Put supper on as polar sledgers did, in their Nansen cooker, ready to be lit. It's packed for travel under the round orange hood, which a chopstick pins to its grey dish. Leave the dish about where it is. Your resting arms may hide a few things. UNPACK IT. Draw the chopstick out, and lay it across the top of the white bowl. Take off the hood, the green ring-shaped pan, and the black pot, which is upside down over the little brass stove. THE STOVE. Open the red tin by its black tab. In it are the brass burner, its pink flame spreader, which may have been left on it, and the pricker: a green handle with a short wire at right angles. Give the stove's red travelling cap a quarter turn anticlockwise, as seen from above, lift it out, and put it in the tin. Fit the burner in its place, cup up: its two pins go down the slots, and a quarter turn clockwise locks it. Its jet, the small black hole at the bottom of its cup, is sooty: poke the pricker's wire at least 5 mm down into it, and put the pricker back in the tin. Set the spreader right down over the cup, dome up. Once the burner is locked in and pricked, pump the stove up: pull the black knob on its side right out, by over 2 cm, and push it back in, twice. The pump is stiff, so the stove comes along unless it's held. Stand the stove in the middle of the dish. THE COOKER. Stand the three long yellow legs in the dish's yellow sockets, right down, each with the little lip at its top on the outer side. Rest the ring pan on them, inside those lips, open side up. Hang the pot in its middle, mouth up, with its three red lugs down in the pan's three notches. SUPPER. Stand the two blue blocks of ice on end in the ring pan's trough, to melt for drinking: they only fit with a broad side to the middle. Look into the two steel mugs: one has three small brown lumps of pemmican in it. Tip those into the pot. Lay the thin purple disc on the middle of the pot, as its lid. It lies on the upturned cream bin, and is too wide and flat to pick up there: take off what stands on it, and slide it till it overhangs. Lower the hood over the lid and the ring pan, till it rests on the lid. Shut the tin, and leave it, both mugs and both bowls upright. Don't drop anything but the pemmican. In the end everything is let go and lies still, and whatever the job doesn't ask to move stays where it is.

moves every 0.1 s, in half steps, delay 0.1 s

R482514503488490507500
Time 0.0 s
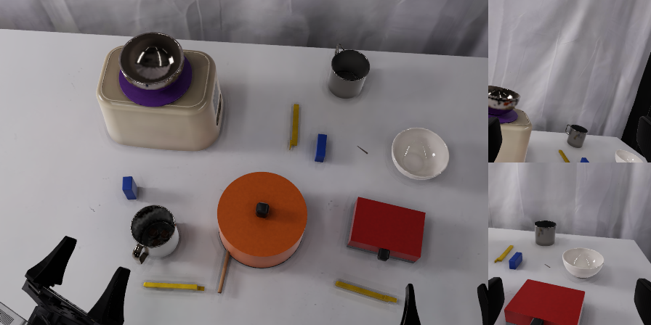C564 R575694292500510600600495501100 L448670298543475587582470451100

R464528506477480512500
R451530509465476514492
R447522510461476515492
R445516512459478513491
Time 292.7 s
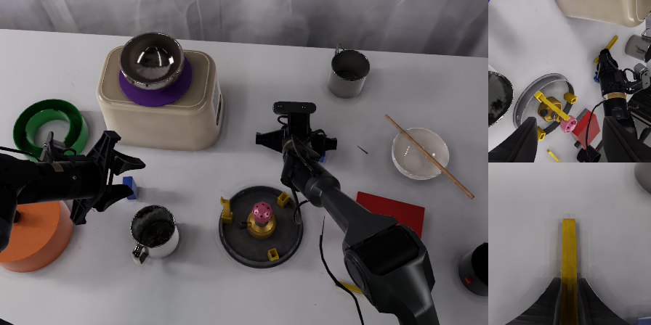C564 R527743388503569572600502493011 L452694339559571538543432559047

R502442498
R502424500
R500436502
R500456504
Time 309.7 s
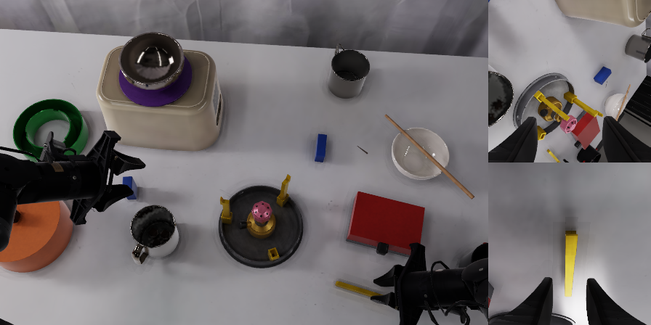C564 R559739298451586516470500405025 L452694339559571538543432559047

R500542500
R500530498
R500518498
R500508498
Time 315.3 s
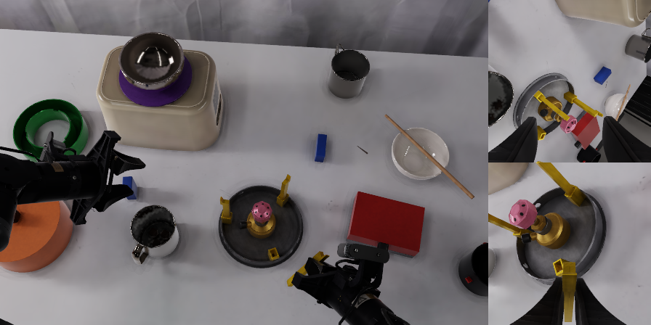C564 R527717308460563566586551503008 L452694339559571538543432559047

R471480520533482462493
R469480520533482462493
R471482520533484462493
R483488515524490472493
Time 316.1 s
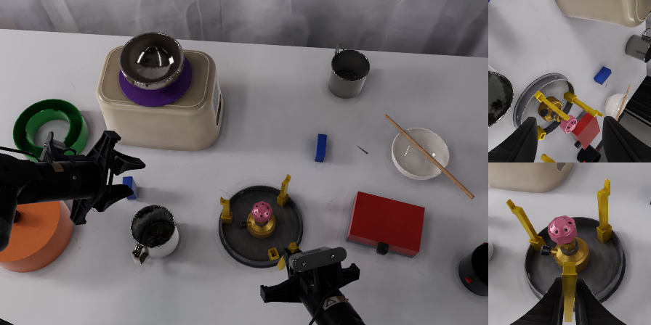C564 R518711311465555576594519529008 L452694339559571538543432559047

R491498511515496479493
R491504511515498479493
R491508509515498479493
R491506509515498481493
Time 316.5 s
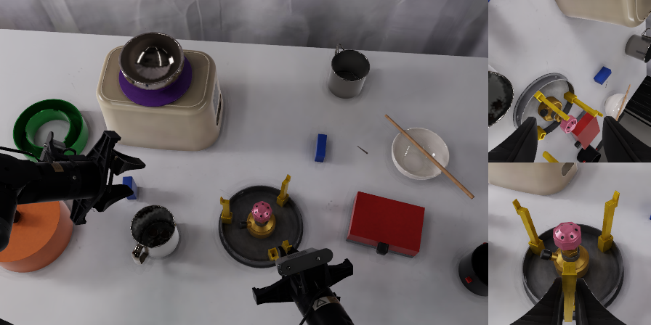C564 R516712312468554578594509533008 L452694339559571538543432559047

R495502508511498487493
R499498508509500491493
R500496506508500493493
R500496506506500496493
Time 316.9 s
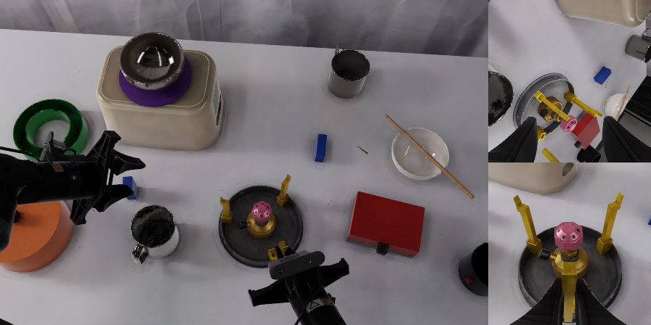C564 R515712313469553579594505534008 L452694339559571538543432559047

R500498506506500496493
R500498506506500496493
R500498506506500496493
R500498506506500496493
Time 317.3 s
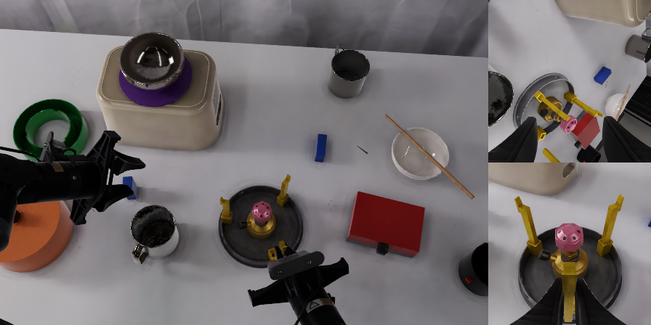C564 R515712313469553579594504534008 L452695339559571538543432559047

R500500504504502496493
R500500504504502496493
R502500506504502496493
R502500506504502496493
R502500506504502496493
R502500504504502496493
R502500504504502496493
R502500504504502496493
R502500506504502496493
R502500506504502496493
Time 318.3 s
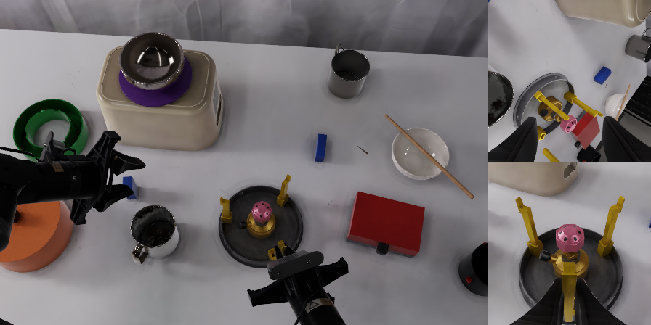C564 R515712313469552579594504534008 L452695339559571538543432559047

R502500504
R502500504
R502500504
R502500504
R502500504
R502500504
hold
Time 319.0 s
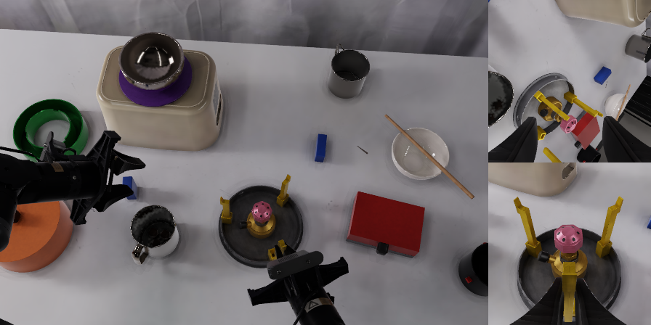C564 R515712313470552580594503534008 L452695339559571538543432559047

hold
hold
hold
hold
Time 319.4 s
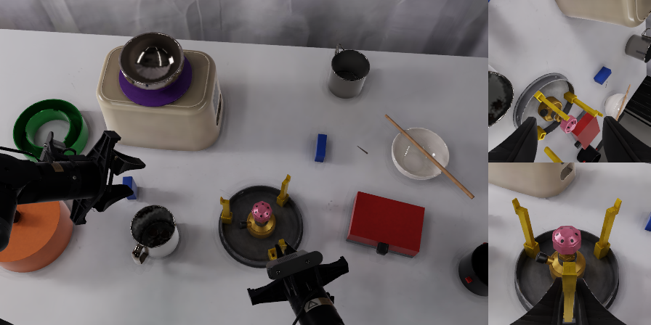C564 R515712313470552580594502534008 L452695339559571538543432559047

R504520522490500505493
R505540544483498509493
R506556558475496516493
R501548542477496514493
R492502503486496507493
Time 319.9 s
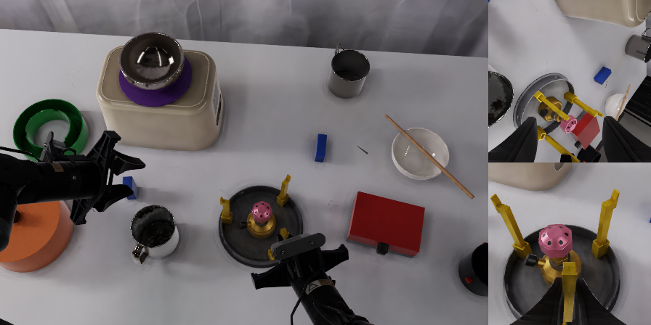C564 R516719321467558575594510533008 L452695339559571538543432559047

R486458469
R486464477492498505493
R488484497485498511493
R492504505487498511493
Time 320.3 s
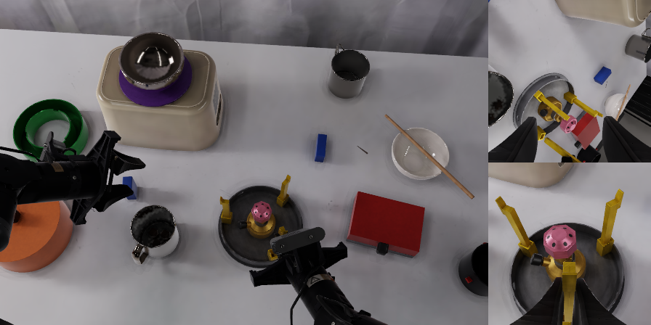C564 R515716319466560572594512533008 L452695339559571538543432559047

R498512502492498507493
R498518498496498504493
R500520496
R506522494
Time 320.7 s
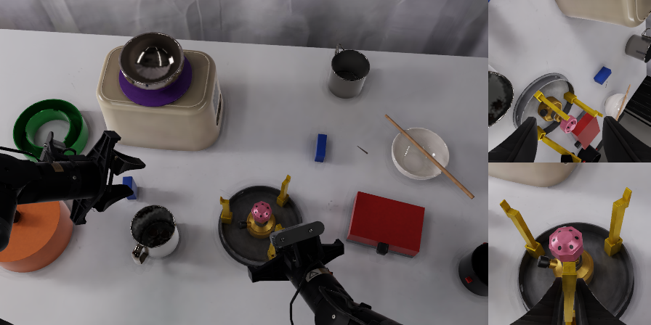C564 R513717320463561571593516534008 L452695339559571538543432559047

R510524493
R512522495
R512522495
R512522497
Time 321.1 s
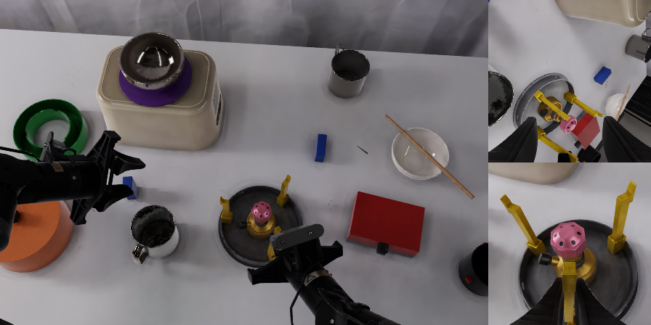C564 R513718320463560571592517534008 L452695339559571538543432559047

R514522499
R514522501494502496493
R516522503494502496493
R516522505494502496493
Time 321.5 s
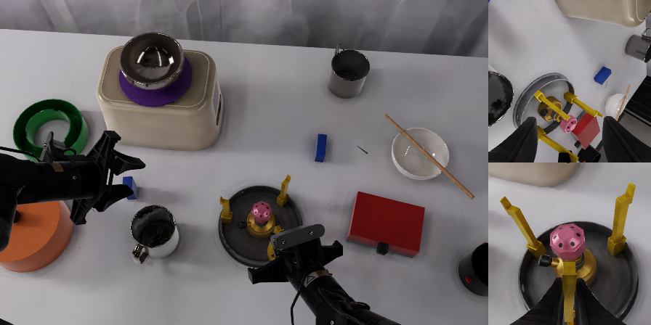C564 R513718320462559571592518534008 L452695339559571538543432559047

R519522507494502496493
R519522507496502494493
R517522507498502494493
R516524503501502492493
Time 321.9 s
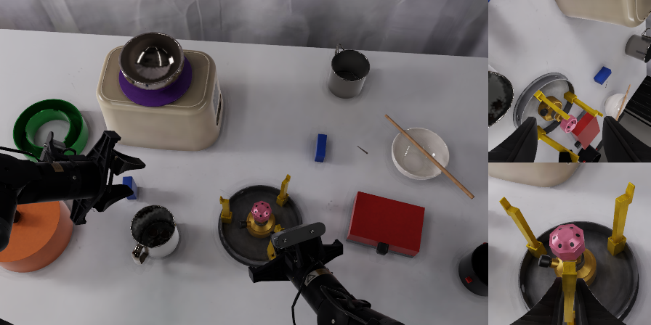C564 R513718321461559571592518535008 L452695339559571538543432559047

R514524499505502490493
R514524495507504489493
R511526491507504487493
R511528489509504487493
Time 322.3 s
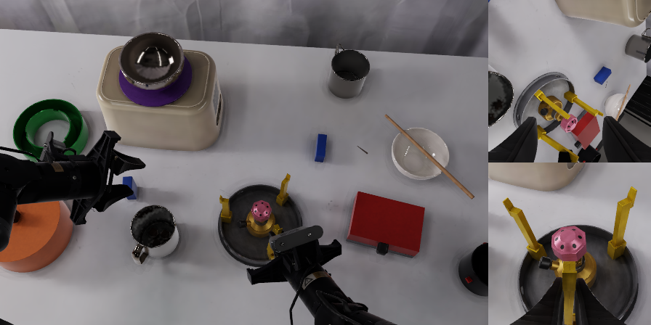C564 R512718321463555574592514536008 L452695339559571538543432559047

R509530487509504487493
R511530485503502490493
R511532481503502490493
R509536479503502490493
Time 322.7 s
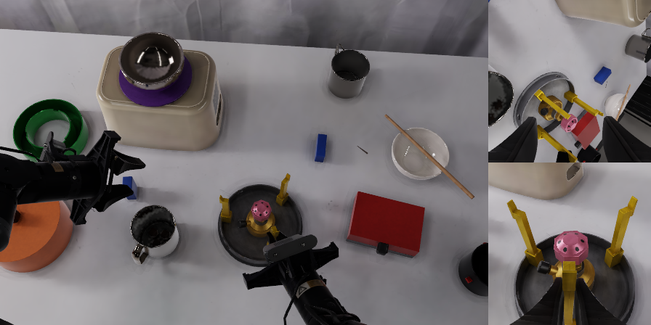C564 R512717320465550579593507536008 L452695339559571538543432559047

R511536481501502490493
R513536483495502492493
R513536485492502495493
R515536485490502495493
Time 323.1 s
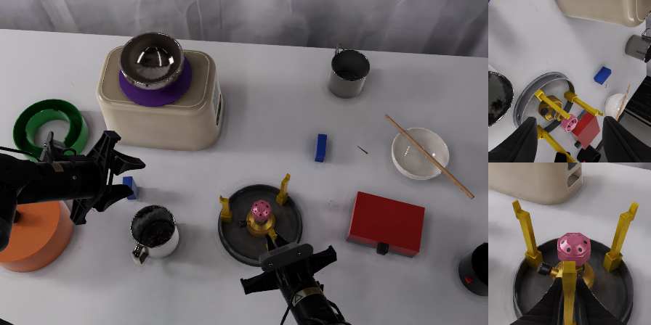C564 R511717320466546582593503536008 L452695339559571538543432559047

R515536487488502495493
R515536487488502495493
R515536485488502495493
R515536485488502495493
R515536487488502495493
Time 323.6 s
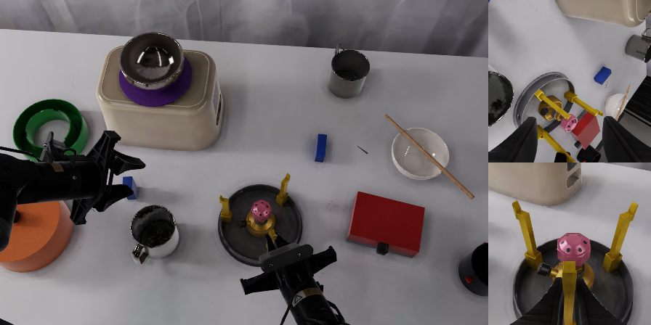C564 R511717319467546582593503536008 L452695339559571538543432559047

R513536487488500495493
R513536485488500495493
R513536485488500495493
R515536487488500495493
R515536487488500495493
R500500500500500500493
hold
R502504498
R502504500
R502496496506502496493
R501488492511506489493
R503490488515506487493
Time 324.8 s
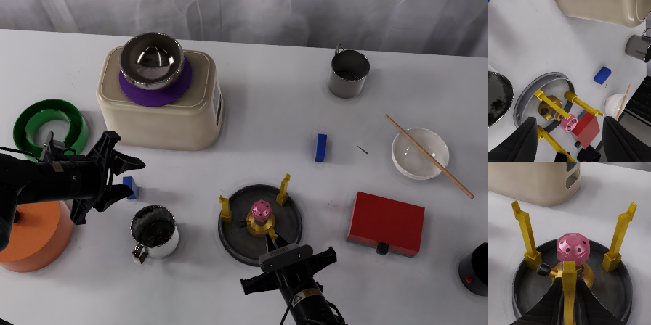C564 R511717319468544584593500536008 L452695339559571538543432559047

R509494487515504489493
R511500487515502491493
R513504487511502491493
R511506491506502496493
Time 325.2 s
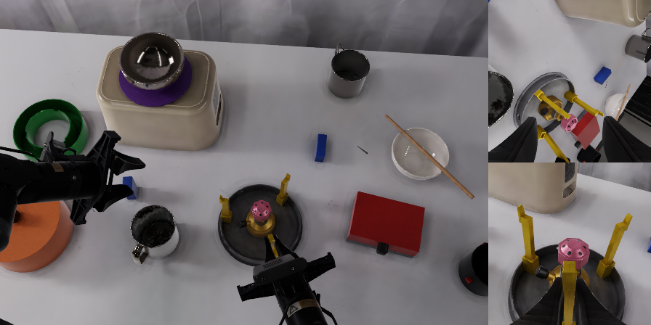C564 R511715317471538588594492534008 L452695339559571538543432559047

R512504495
R510506497
R510506497
R510506499
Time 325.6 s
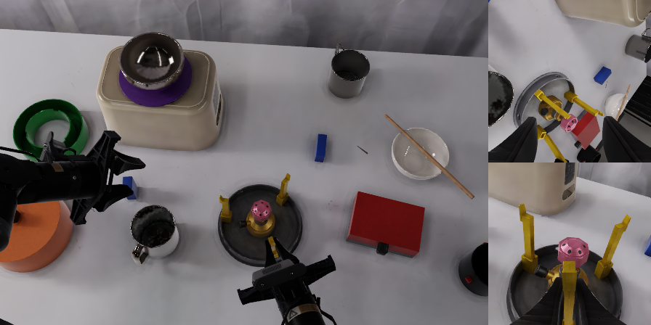C564 R511716316472537588593490534008 L452695339559571538543432559047

R510506499
R510506497
R510506497
R508504499
R508504499
R508504499
R508506497
R508504497
R508504499
R508504499
R508504499
R508504499
R508508495
R508510493498504498493
R508512493
R510514495
R508512499496502500493
R508512499
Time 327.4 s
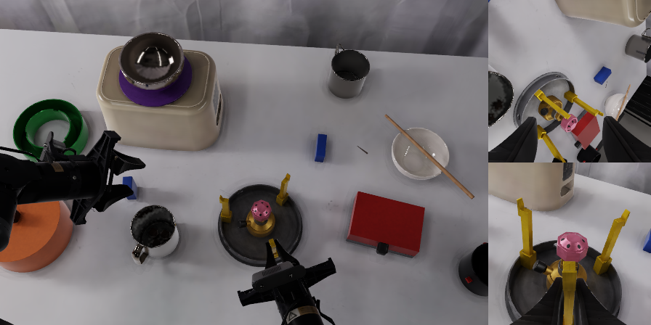C564 R511717316473538588594490533008 L452695339559571538543432559047

R506512500494502502493
R506516500492500503493
R506516500490500503493
R508518499490500503493
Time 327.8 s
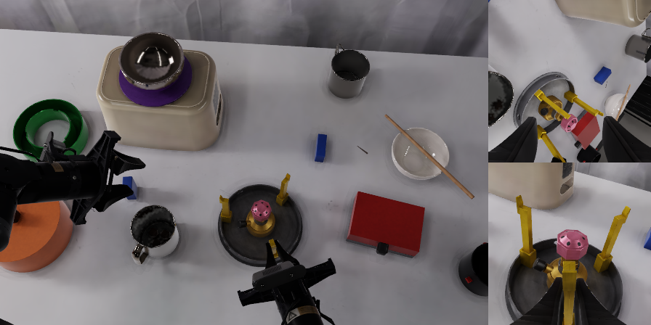C564 R512718316473540588594492533008 L452695339559571538543432559047

R508516501488500505493
R508516501486500505493
R508516503486500507493
R506516506484500507493
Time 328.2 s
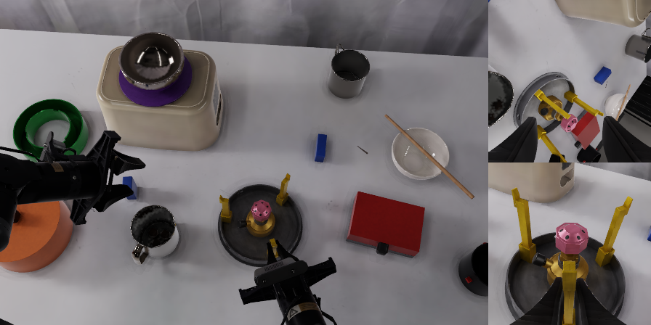C564 R512720317472543586594495533008 L452695339559571538543432559047

R507516508484500507493
R507516508484500507493
R506510506488500507493
R506504504492500505493
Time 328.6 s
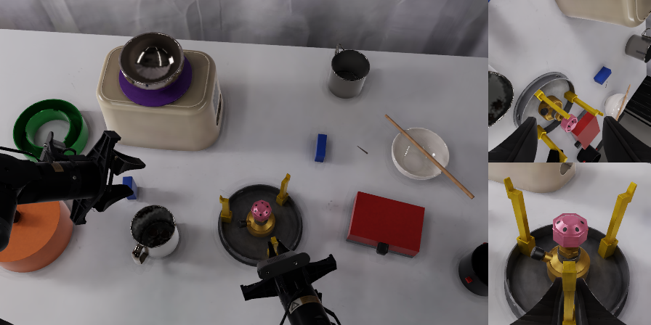C564 R512723318471549582594499533008 L452695339559571538543432559047

R504498502
R504498500
R504496500
R504496500
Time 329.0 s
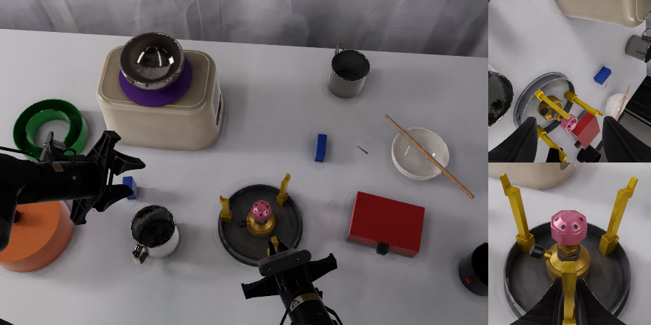C564 R513723318471549582594500533008 L452695339559571538543432559047

R504496500
R504496500
R504496500
R504498500
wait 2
